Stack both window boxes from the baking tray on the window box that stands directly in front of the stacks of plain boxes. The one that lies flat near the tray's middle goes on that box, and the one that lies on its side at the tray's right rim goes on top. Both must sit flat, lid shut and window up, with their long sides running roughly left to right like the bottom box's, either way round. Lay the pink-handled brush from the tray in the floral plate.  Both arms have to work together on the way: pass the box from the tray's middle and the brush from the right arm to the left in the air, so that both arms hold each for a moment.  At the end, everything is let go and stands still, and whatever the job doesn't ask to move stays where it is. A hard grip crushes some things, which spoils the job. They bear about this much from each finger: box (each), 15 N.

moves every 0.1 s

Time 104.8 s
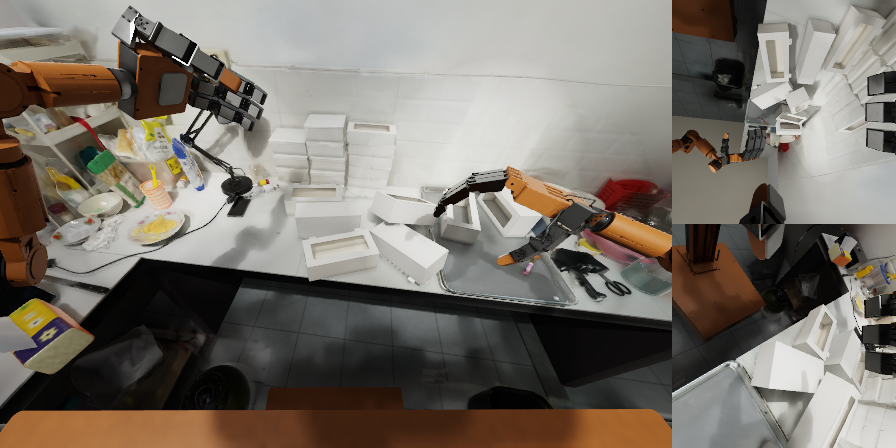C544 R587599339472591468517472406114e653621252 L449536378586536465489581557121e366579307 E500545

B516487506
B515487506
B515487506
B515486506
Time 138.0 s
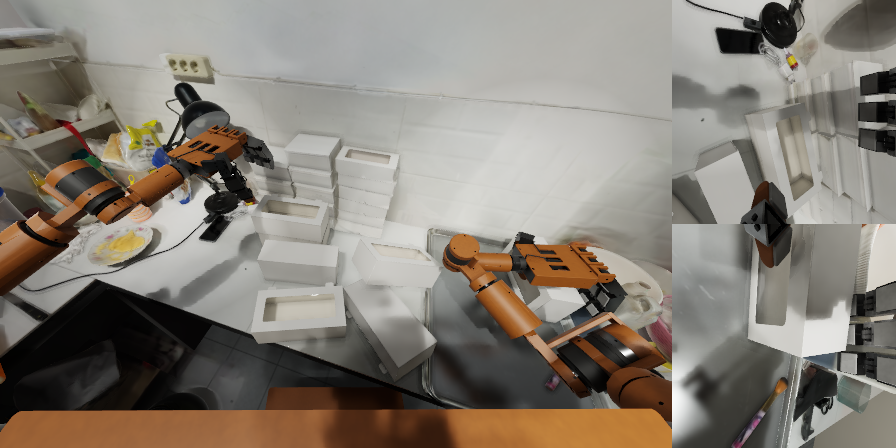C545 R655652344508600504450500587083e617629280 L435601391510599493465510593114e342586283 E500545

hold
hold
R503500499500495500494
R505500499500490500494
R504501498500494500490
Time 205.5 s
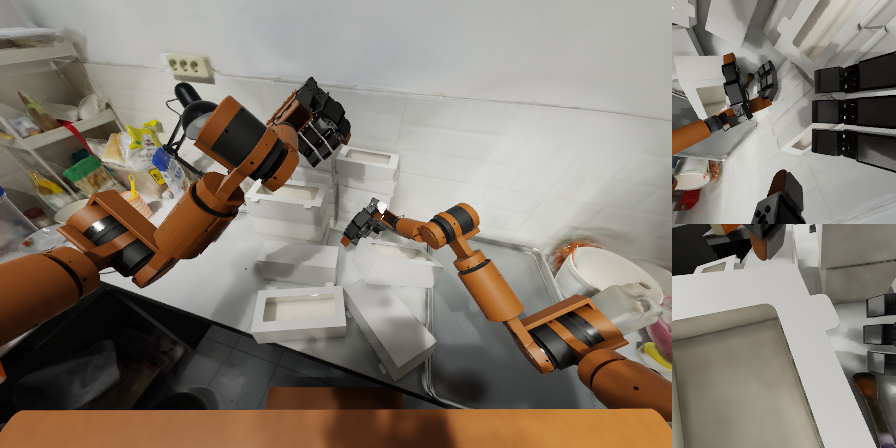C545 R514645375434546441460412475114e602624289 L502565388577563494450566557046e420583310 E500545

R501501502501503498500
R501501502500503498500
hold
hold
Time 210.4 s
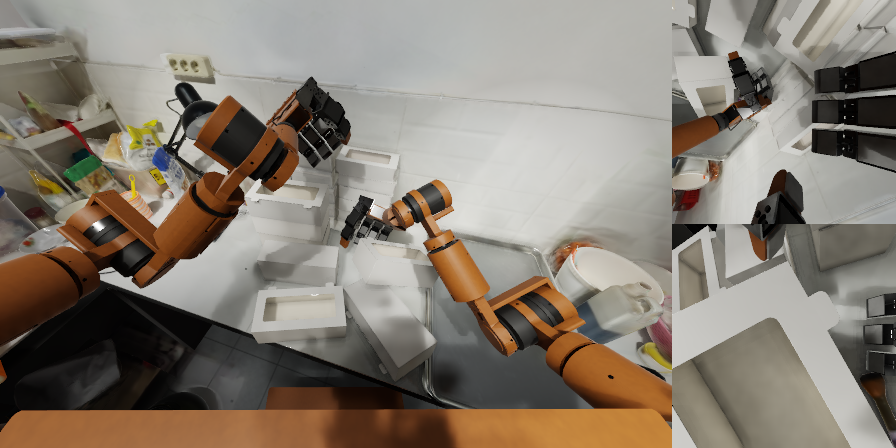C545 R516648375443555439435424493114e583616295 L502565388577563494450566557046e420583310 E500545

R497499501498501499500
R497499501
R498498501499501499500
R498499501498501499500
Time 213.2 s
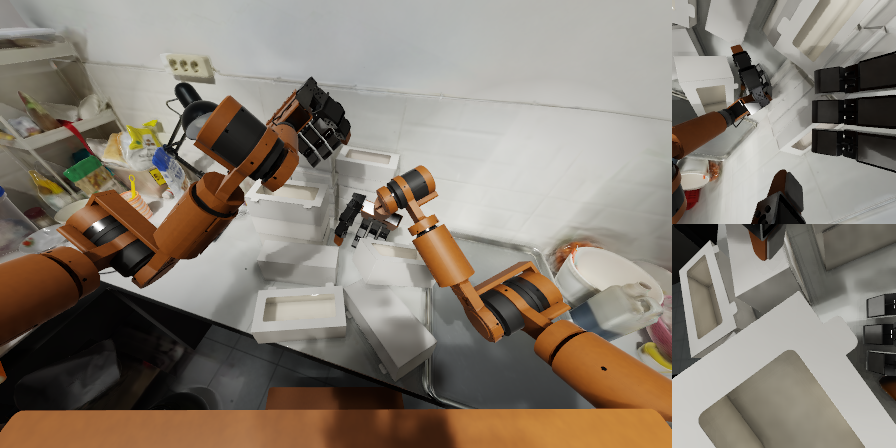C545 R512647374440550437433426505114e574608298 L502565388577563494450566557046e420583310 E500545

R499500498
R499500498
R499500497
R499500497499501500500
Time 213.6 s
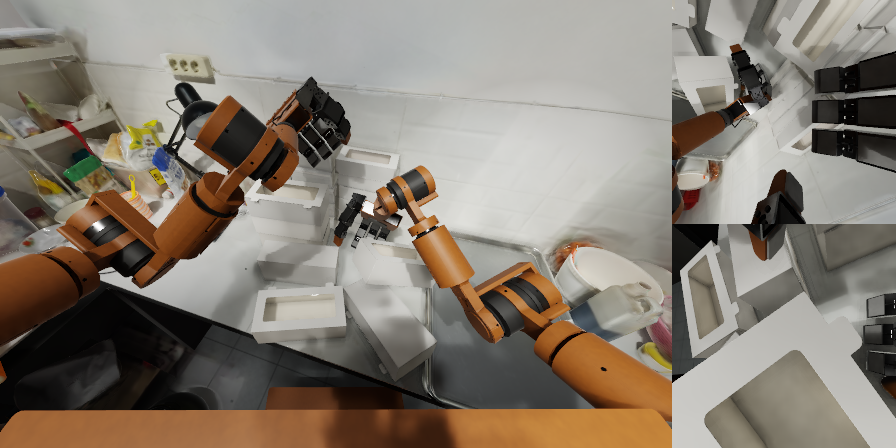C545 R512646374440550437433426505114e574609298 L502565388577563494450566557046e420583310 E500545

R499500497
hold
R501500499499501500500
R502500499499502499500
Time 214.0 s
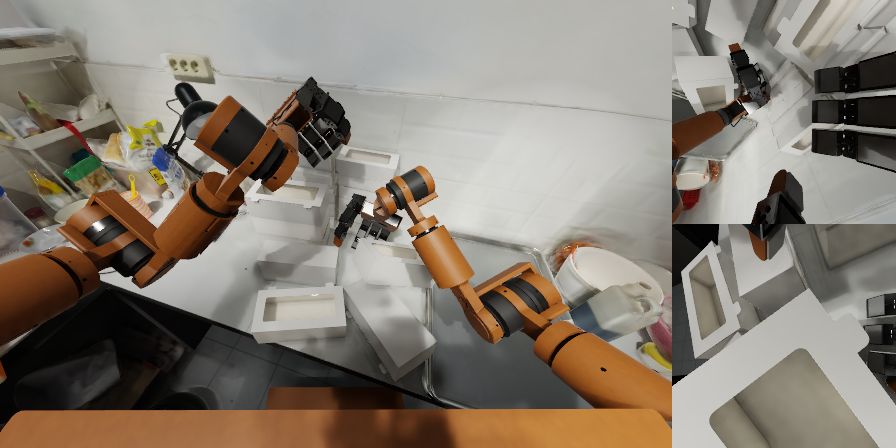C545 R512646373439549437433426507114e574609297 L502565388577563494450566557046e420583310 E500545

R502500499
R502500499498501500500
R502500499498502500500
R502500499
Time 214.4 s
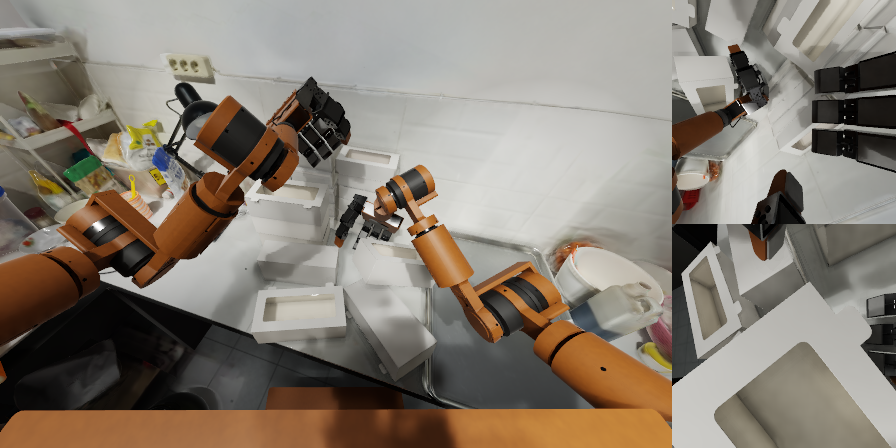C545 R512647372438548438433427510114e574608298 L502565388577563494450566557046e420583310 E500545

R502500498498502499500
R502500499
R501500499
R502500499
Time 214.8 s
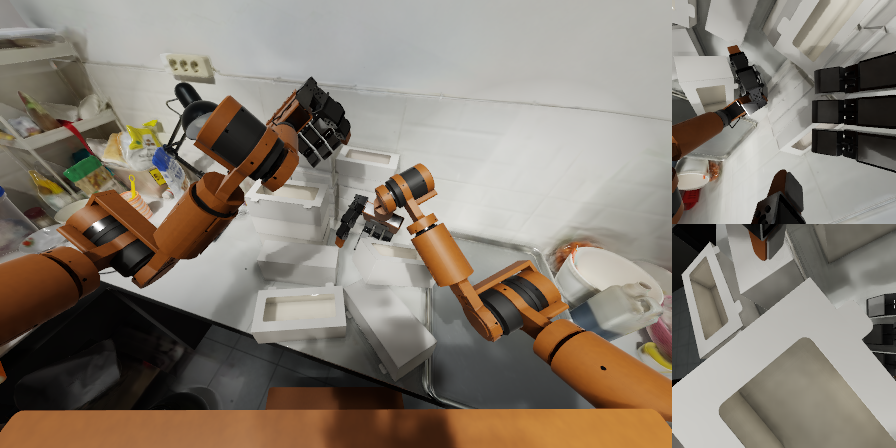C545 R513646372438548438432427512114e573608298 L502565388577563494450566557046e420583310 E500545

R502500500500501499500
R502500500
R502501499
R502501499500501500500
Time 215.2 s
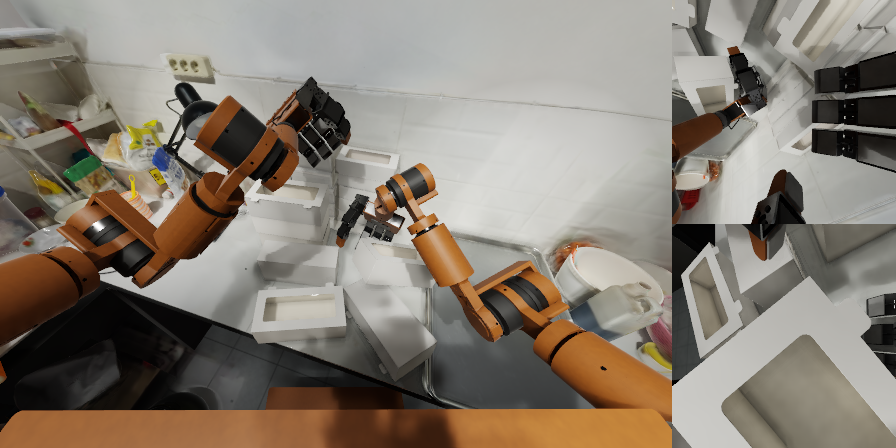C545 R514646372437548439432427512114e574608298 L502565388577563494450566557046e420583310 E500545

R502500500
R503501500500501499500
R503501500
R502500499500501499500
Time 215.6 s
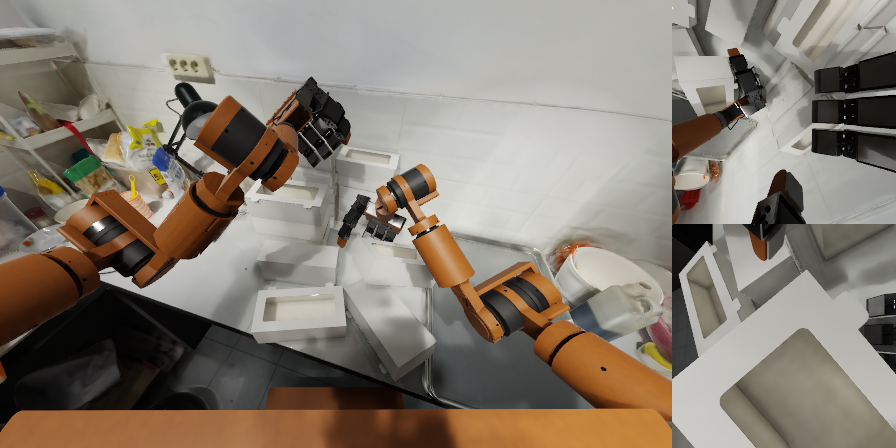C545 R515647372437549439432428512114e574608298 L502565388577563494450566557046e420583310 E500545

R502500499
R502501500500501499500
R502501500
R502500500
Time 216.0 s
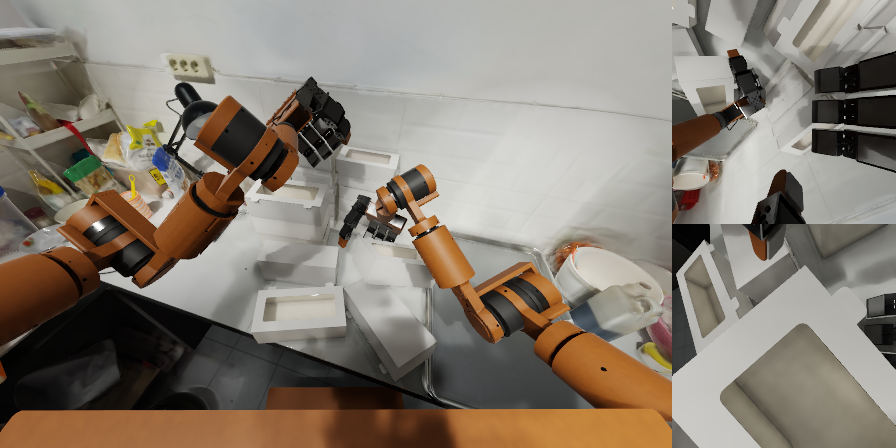C545 R516647372437550440431429513114e574609297 L502565388577563494450566557046e420583310 E500545

R502500499500502500500
R502500499
hold
hold
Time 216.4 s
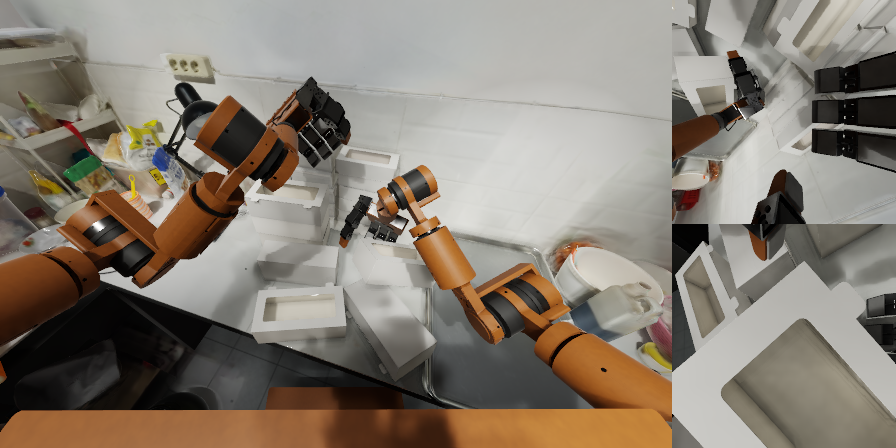C545 R516647371436550442432429514114e574609297 L502565388577563494450566557046e420583310 E500545

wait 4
R500501500
R500502501
R501503501
R501503501
hold
R500502501
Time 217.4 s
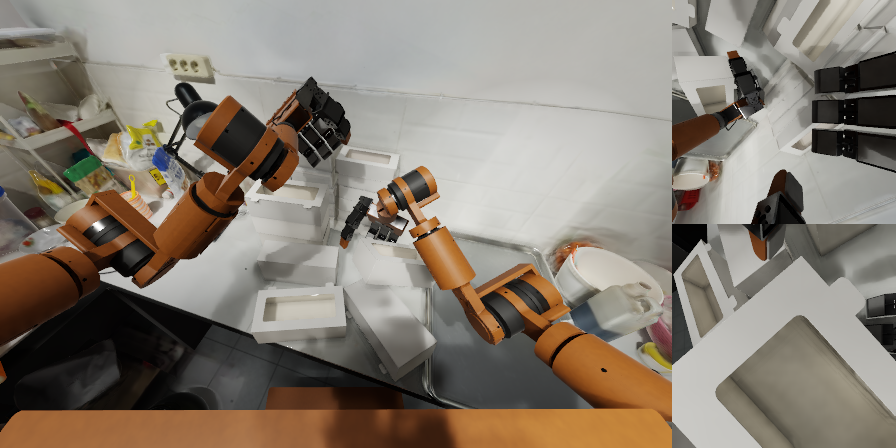C545 R517648372436550442431429514114e575609297 L502565388577563494450566557046e420583310 E500545

R500502501
R500502501
R500502500
R500502500
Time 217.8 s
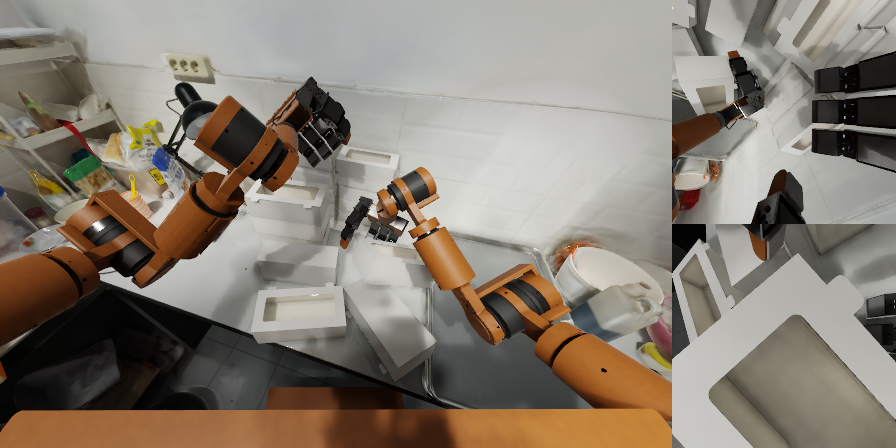C545 R517649372436550442431429514114e575609297 L502565388577563494450566557046e420583310 E500545

R500502501
R500502501
R500500500
R500500500
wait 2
R500500501
R501500502
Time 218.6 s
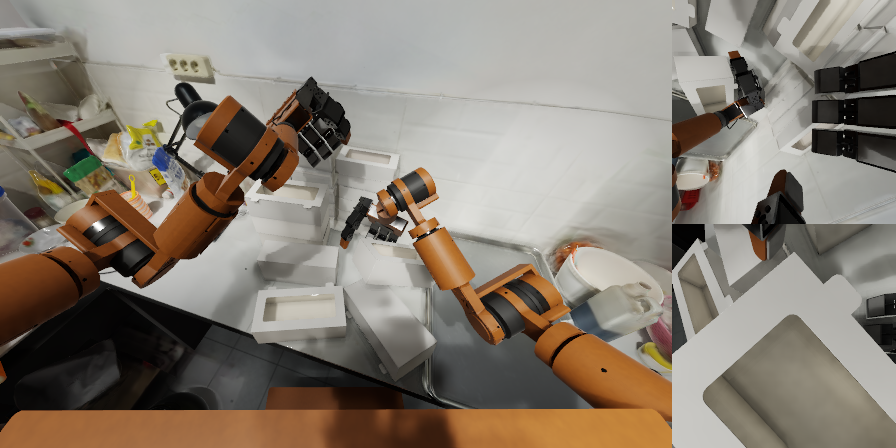C545 R517649372436550442431429514114e575609297 L502565388577563494450566557046e420583310 E500545

R501499502
R501499502501501499500
R500499503
R501500503
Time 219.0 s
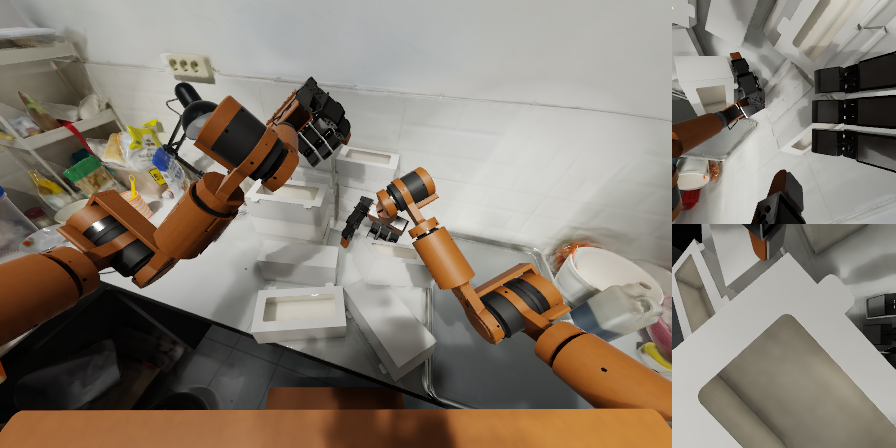C545 R518649373436551443431429515114e575609297 L502565388577563494450566557046e420583310 E500545

R501499502
R500499502
R500500502500501499500
R501500502
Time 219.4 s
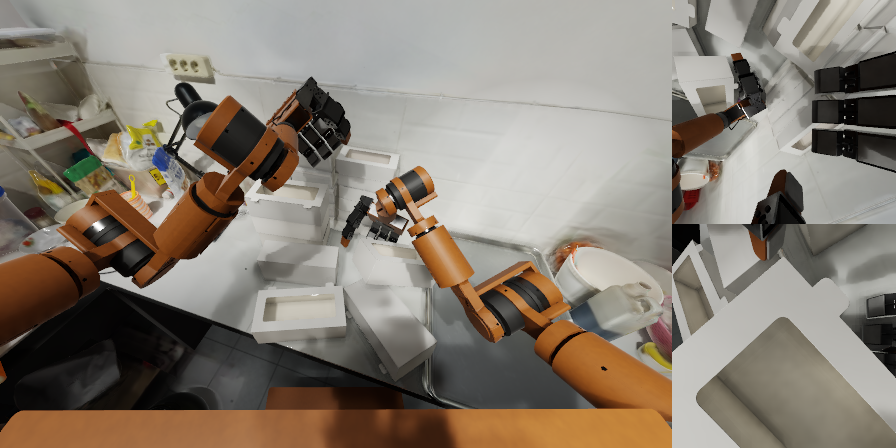C545 R518649374436551443431430515114e574608298 L502565388577563494450566557046e420583310 E500545

R501500502501500499500
R501500503
R501501503
R501501502501501500500
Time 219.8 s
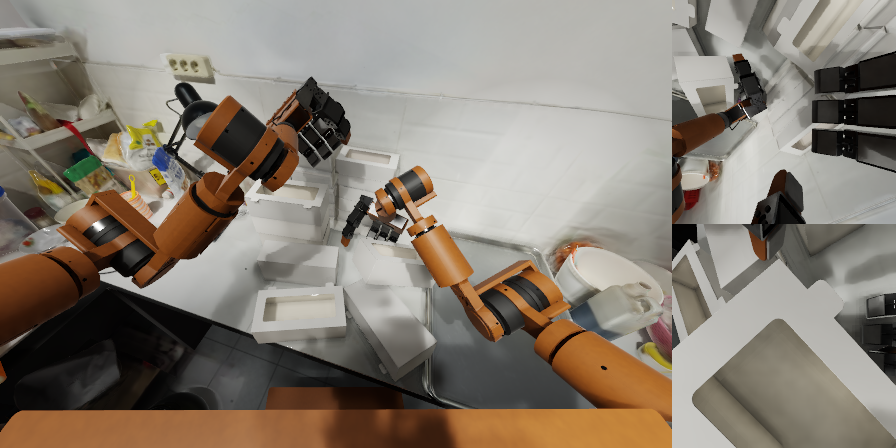C545 R518649375436552444430430515114e574608298 L502565388577563494450566557046e420583310 E500545

R501500502
R501500502501500499500
R501501502
R501501503501500500500
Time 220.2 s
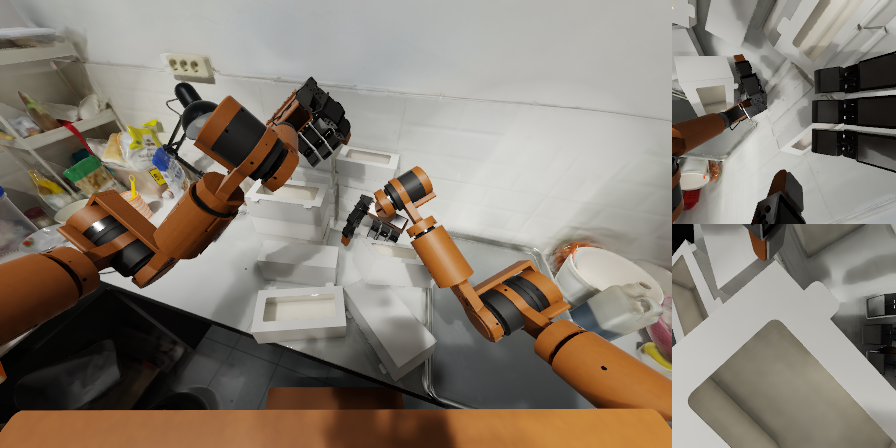C545 R518649376436553445430430514114e574608298 L502565388577563494450566557046e420583310 E500545

R501500503
R501500502501501499500
R501500502
R501502501503500499500
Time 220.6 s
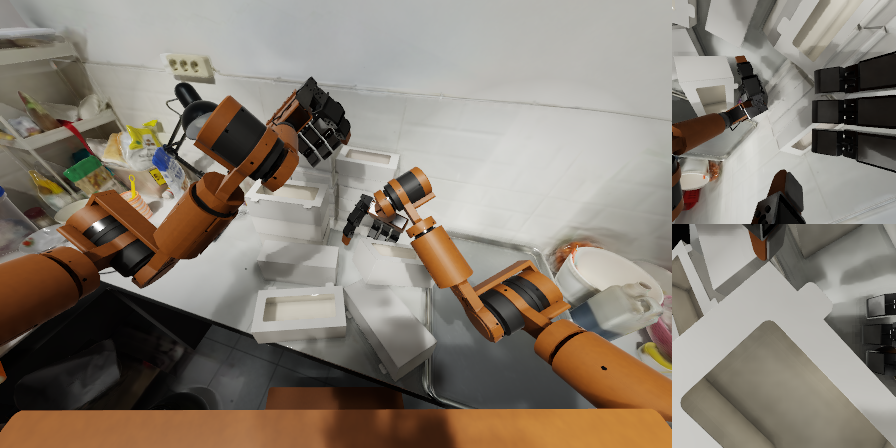C545 R519649377436555447429430513114e574609298 L502565388577563494450566557046e420583310 E500545

R501502501505500499500
R501503501505501499500
R501503501505501499500
R501503500505501499500
